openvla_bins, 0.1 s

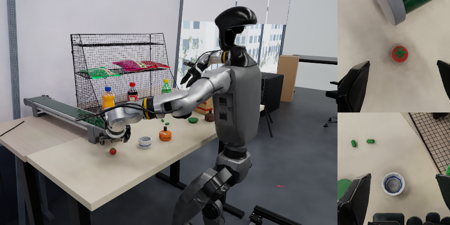R 83 -145 1330, -67 74 -2, -35 -30 89, 70. L -192 104 899, -25 53 82, 93 -10 35, 69. Camera 443, 1 -95 -32

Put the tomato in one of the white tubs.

128 128 128 128 128 128 217 127 132 131 128 128 128 154
